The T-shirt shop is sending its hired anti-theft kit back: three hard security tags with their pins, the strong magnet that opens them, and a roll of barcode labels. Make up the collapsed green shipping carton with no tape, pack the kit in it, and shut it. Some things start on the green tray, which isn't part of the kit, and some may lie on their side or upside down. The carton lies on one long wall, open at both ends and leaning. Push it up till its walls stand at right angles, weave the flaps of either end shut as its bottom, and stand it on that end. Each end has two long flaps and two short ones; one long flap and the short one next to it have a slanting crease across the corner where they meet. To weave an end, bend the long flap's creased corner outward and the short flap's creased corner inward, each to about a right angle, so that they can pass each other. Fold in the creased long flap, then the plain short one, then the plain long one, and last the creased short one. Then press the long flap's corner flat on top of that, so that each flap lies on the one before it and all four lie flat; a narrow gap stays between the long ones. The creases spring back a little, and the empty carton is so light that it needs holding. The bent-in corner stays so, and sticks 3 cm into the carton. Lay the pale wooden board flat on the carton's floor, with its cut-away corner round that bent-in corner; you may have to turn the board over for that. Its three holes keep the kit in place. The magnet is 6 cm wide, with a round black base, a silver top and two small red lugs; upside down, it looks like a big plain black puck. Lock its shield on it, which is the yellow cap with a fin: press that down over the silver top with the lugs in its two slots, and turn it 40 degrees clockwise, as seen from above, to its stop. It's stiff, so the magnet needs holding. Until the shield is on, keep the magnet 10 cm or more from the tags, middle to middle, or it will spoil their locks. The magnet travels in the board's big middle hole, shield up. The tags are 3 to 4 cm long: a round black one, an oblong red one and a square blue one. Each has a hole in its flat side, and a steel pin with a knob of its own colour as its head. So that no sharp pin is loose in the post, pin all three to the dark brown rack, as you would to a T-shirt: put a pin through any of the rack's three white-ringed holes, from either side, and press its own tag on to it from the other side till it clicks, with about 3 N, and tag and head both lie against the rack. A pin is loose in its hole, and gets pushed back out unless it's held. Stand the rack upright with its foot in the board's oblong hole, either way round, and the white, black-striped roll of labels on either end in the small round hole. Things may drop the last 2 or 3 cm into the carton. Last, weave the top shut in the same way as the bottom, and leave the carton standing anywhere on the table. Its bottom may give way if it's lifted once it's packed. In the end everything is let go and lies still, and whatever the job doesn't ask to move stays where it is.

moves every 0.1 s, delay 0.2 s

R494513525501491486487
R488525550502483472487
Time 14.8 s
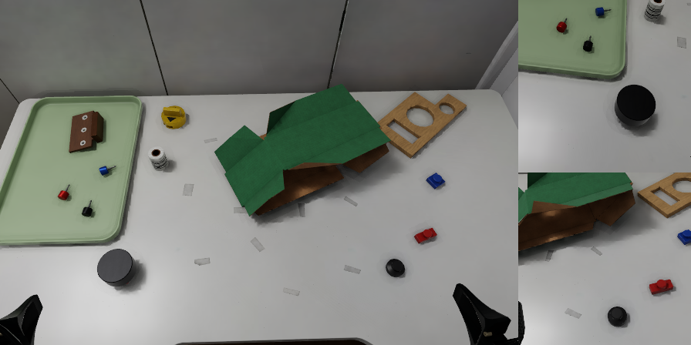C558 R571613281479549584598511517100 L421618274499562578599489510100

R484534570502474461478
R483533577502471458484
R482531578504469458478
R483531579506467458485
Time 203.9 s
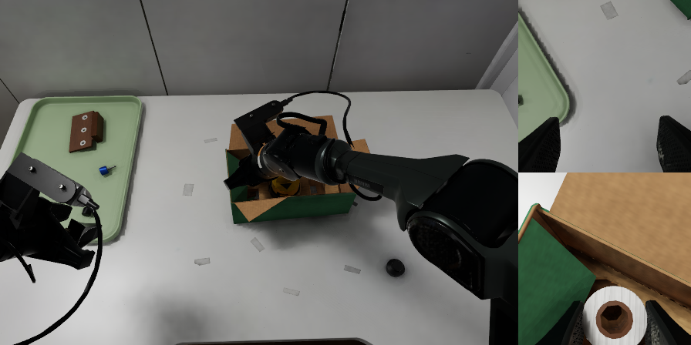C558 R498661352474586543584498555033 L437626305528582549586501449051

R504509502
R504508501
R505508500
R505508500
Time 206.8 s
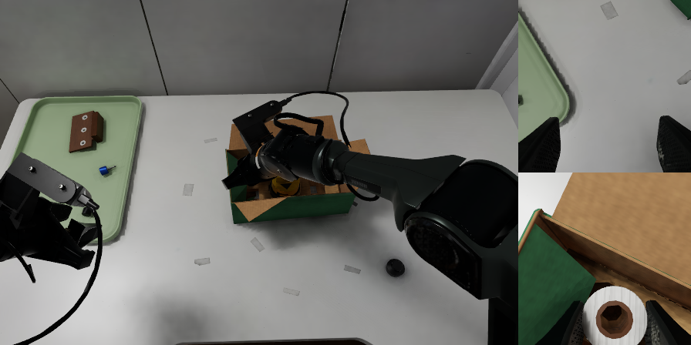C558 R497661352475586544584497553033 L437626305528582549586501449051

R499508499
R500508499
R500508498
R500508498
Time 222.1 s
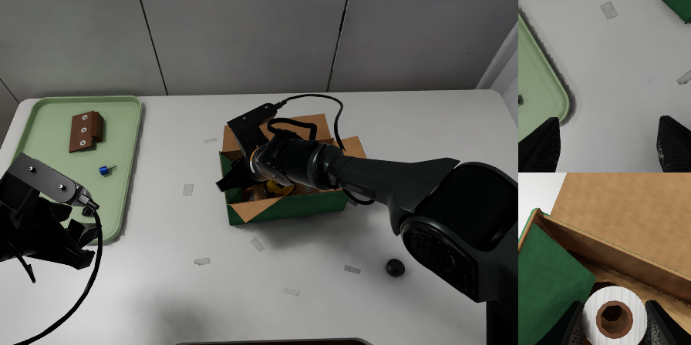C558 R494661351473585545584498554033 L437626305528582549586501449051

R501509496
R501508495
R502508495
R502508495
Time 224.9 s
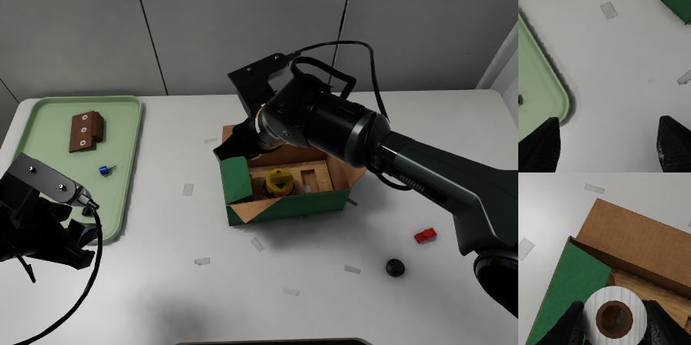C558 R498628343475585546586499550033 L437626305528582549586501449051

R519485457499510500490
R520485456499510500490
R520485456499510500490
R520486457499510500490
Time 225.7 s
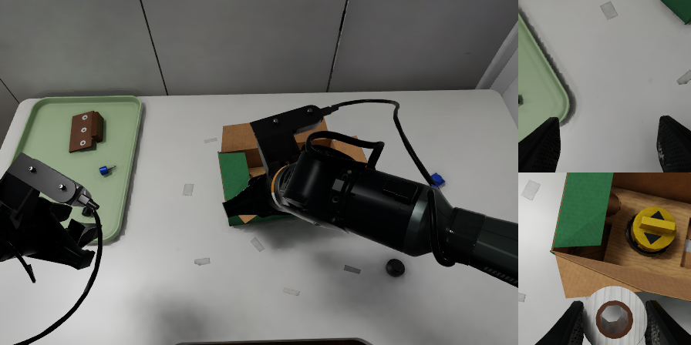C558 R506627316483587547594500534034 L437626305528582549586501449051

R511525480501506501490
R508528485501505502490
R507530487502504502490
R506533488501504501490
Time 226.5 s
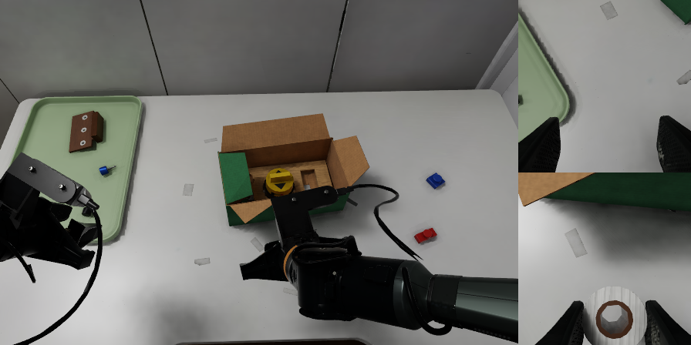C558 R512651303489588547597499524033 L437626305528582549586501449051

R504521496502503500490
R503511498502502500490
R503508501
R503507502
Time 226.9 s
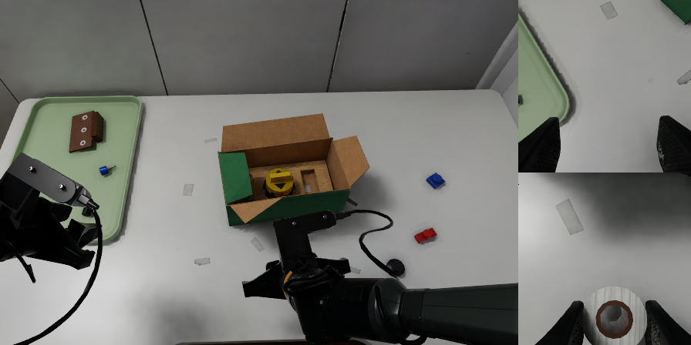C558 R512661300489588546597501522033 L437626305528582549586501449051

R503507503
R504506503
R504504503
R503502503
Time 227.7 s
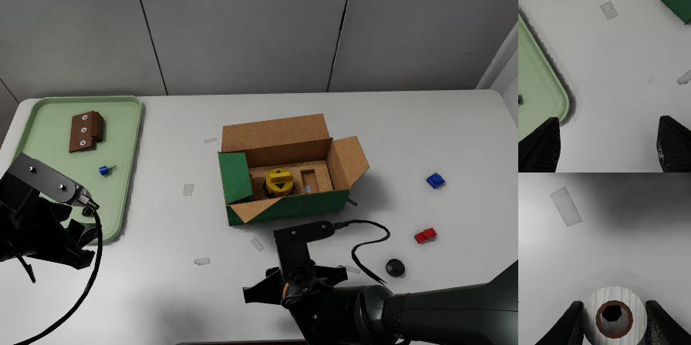C558 R512666300488587548597501523033 L437626305528582549586501449051

R506504501
R506504501500501498520
R506504501500501498520
R506503501500501498514
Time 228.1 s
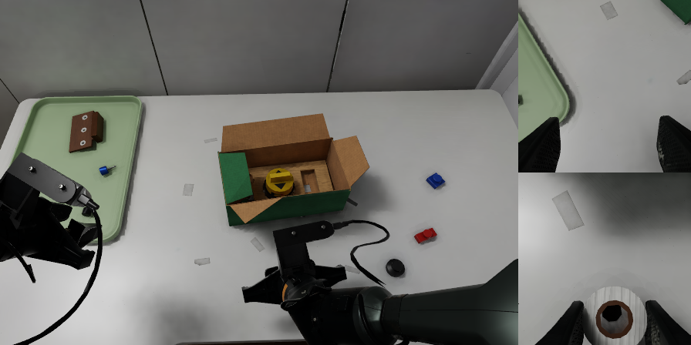C558 R512666300488587548597501523038 L437626305528582549586501449051

R505496504
R503494505
R503495505
R502495504
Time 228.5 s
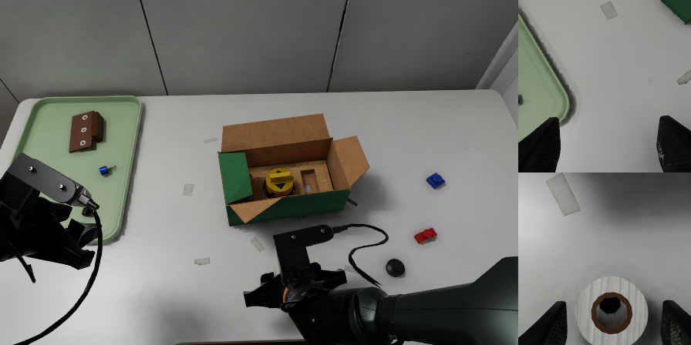C558 R513668299489588546597500523052 L437626305528582549586501449051

R500496502
R499497501
R499498500
hold
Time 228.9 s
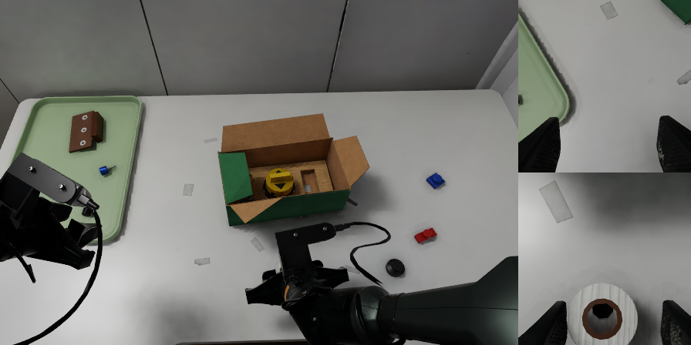C558 R513667300489587548598500522052 L437626305528582549586501449051

hold
hold
hold
R498500500500500500516
R496500499500500500516
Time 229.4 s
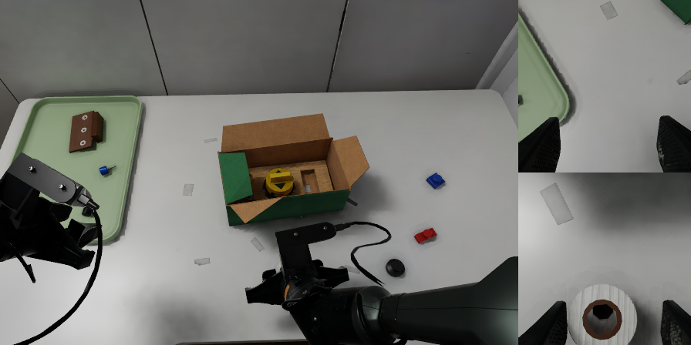C558 R513667300489587548598500522052 L437626305528582549586501449051

R497485499500500500509
R497470500
R498459501
R499457502
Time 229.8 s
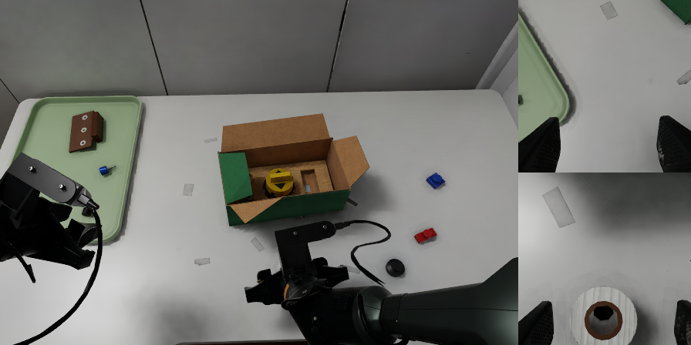C558 R513663300489587549598500522067 L437626305528582549586501449051

R498452514502488500485
R497448525504476499485
R495445537506467499475
R492444542507463500482
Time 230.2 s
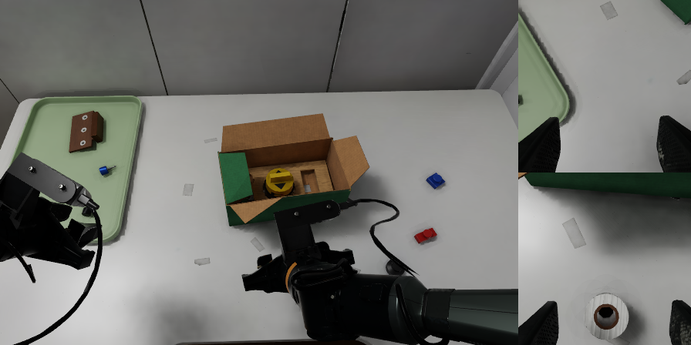C558 R513648304485586549595499531054 L437626305528582549586501449051

R488457542507461501474
R487471535507468502482
R487480534508469502491
R489483531507475503500
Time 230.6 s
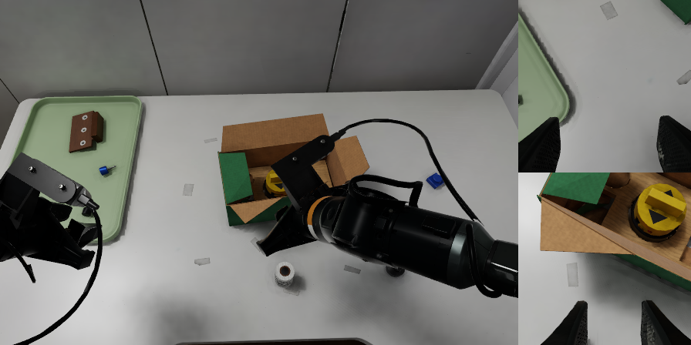C558 R511634317469584544576495565021 L437626305528582549586501449051

R489489535507471502486
R489494534507474502486
R489498542508468501495
R491499535507474501500
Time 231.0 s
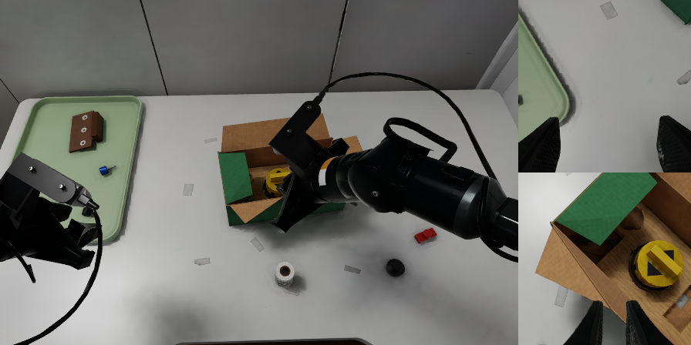C558 R509631327455582536553492584004 L437626305528582549586501449051

R491511539507469501496
R490523543507465502500
R491543545507465501500
R492556541507468502500
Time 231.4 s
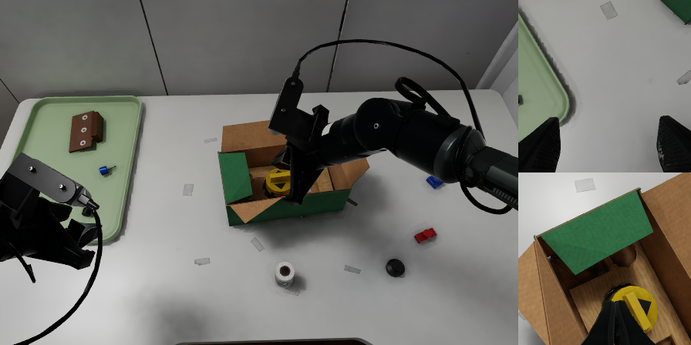C558 R506634339444580523521486597000 L437626305528582549586501449051

R490546527505480502500
R487531515503490502500
R486518509502497502500
R484513508
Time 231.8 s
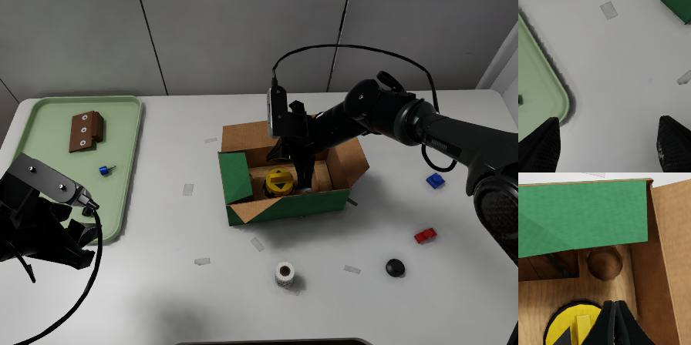C558 R504650348439579511494482598000 L437626305528582549586501449051

R483514509
R484516509
R484512508
R485507506
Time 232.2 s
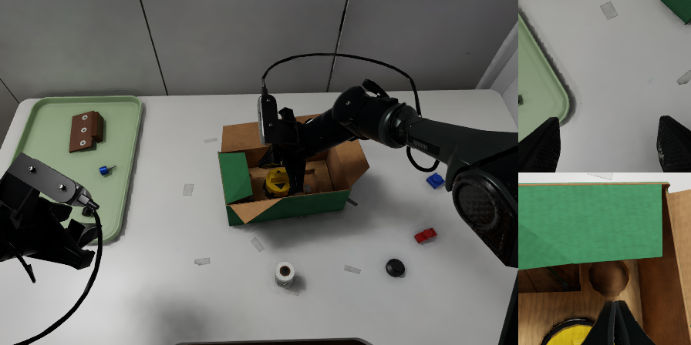C558 R499655348438578509492482598000 L437626305528582549586501449051

R485503504
R484502503
R487492503500503502500
R490482503500503501500
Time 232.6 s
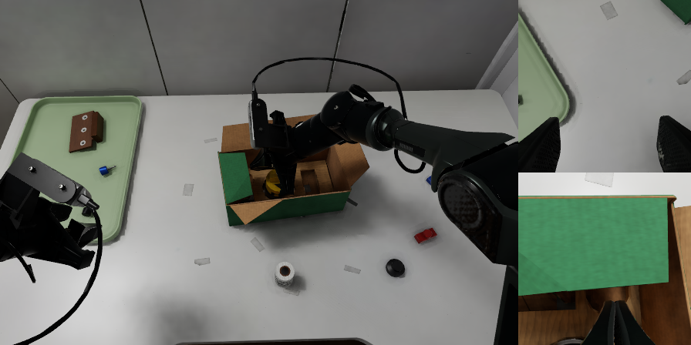C558 R495656348438578510491481598000 L437626305528582549586501449051

R490475503500503501500
R488469503
R482470500
R477474499
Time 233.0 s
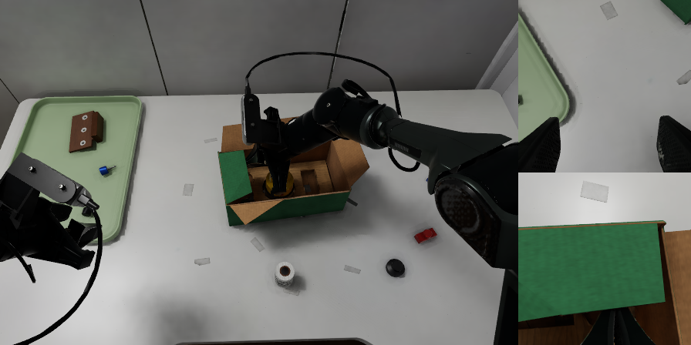C558 R492651349438578511493481598000 L437626305528582549586501449051

R473480498
R470485498
R469492498
R468499498
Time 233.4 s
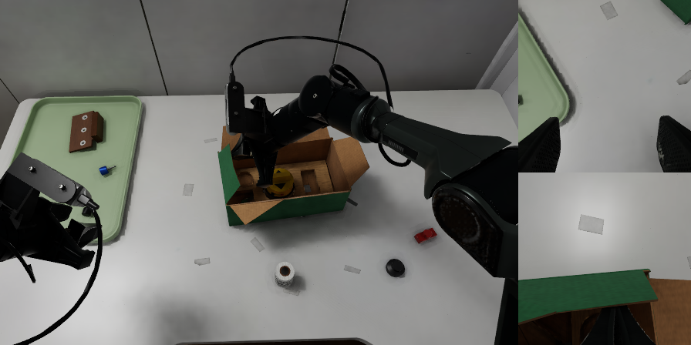C558 R485644348438578511493480598000 L437626305528582549586501449051

R468506498
R468509498
R478507500
R487504502
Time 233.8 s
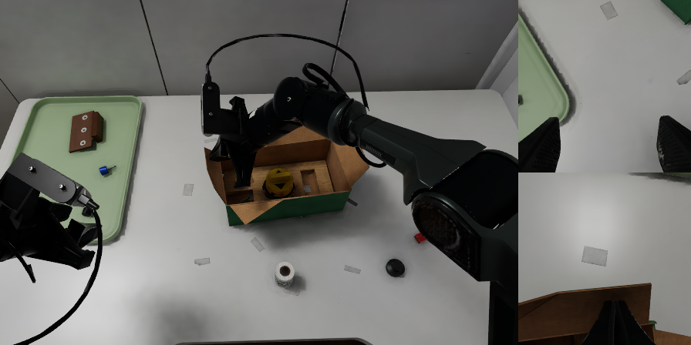C558 R476644345439578510492481598000 L437626305528582549586501449051

R503490502501502502500
R514478501501502502500
R513480501501502502500
R509485503
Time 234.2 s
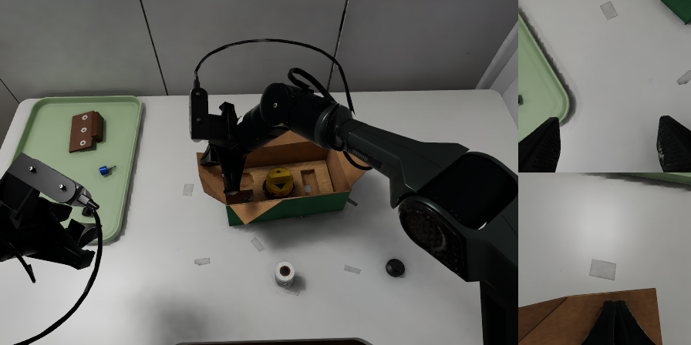C558 R475644344439578509492482598000 L437626305528582549586501449051

R503494503
R501499502
hold
R500499502
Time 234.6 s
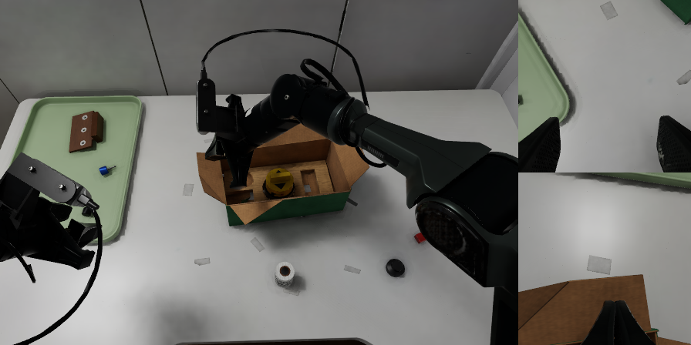C558 R477641344438578510493482598000 L437626305528582549586501449051

R500499502
R500499502
R500499502
R499498502
R499498501
R499498501
R499498502
R500499501
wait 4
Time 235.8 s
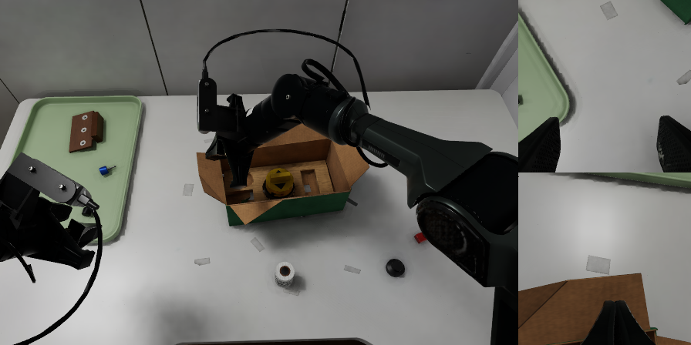C558 R477640345438577511494481598000 L437626305528582549586501449051

hold
R515494481498499496514
R530488462496497493512
R541486447495496490522
R546489440493495488513
R548494438492495487520
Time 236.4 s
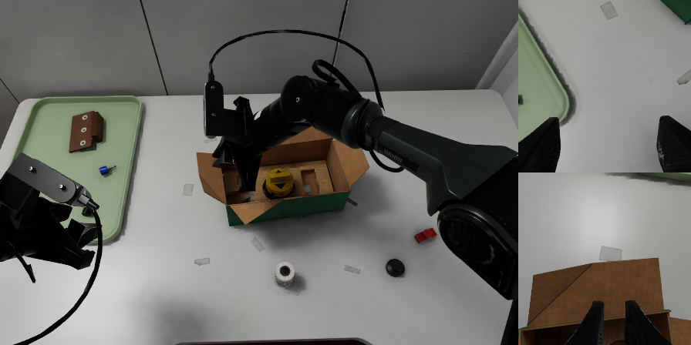C558 R484636336440580509491482598017 L437626305528582549586501449052

R549497437492495487514
R547502439492495487520
R545507441493495487514
R537531452494496489510
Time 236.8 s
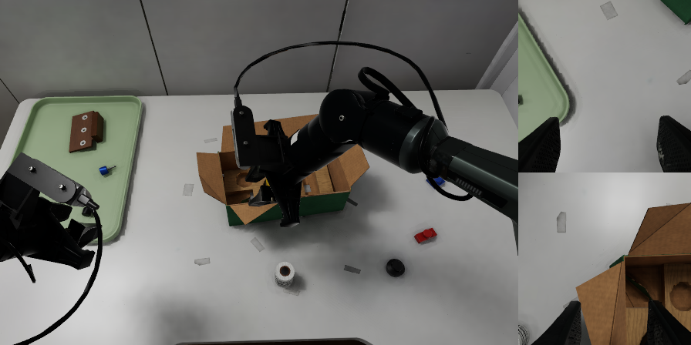C558 R500632317450587501485490598042 L437626305528582549586501449052

R529553462495496491500
R522569472496497493500
R516573480498497495500
R508550489499498497500
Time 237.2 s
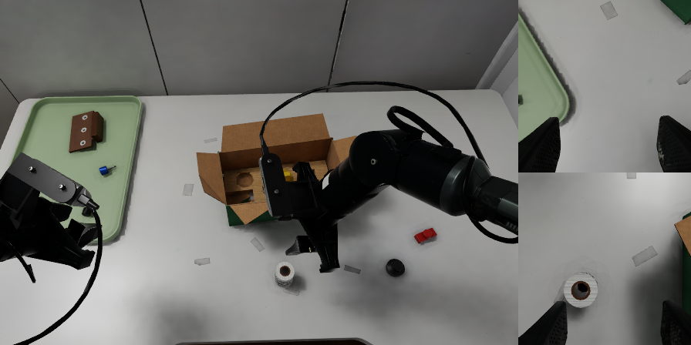C558 R512645303460591494481498598052 L437626305528582549586501449052

R503527495
R500509498
R499505498
R500505497
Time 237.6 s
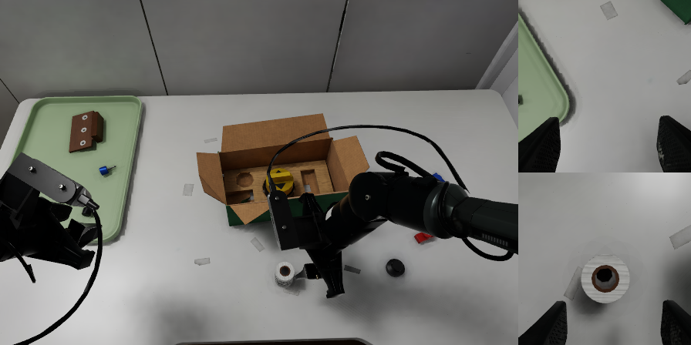C558 R514656301461592494480498598052 L437626305528582549586501449052

R500505496
R500503497
R500502498
hold
